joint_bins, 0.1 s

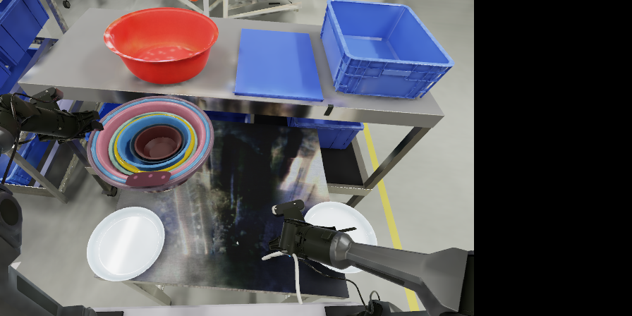R joints 52 87 -40 -33 59 63, 205 -203 49, 30 -35 -89, -9 92 -39, 2. L joints 22 106 -90 -30 53 18, 467 393 173, 56 -19 -81, -19 92 -34, 47. Camera -14 8 701, 60 -4 -80, -1 -100 4

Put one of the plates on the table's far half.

128 128 128 128 128 128 0 128 128 128 128 128 128 142
